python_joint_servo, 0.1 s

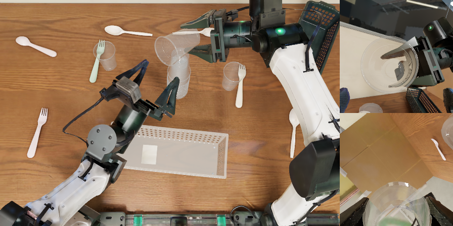R joints 13 106 98 -36 -63 83, 414 -11 314, 13 94 -32, -60 -18 -78, 54. L joints -31 72 23 67 4 -18, 321 52 319, 79 -53 30, -60 -75 27, 89. Camera 25 35 904, 33 -1 -94, 0 -100 1
right.servo_j([0.223, 1.844, 1.712, -0.634, -1.099, 1.454])
right.gripper.move(0.054)
left.servo_j([-0.543, 1.258, 0.406, 1.176, 0.064, -0.314])
left.gripper.move(0.089)

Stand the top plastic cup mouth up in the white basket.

right.servo_j([0.207, 1.826, 1.726, -0.646, -1.118, 1.456])
right.gripper.move(0.053)
left.servo_j([-0.543, 1.257, 0.406, 1.176, 0.064, -0.314])
left.gripper.move(0.091)
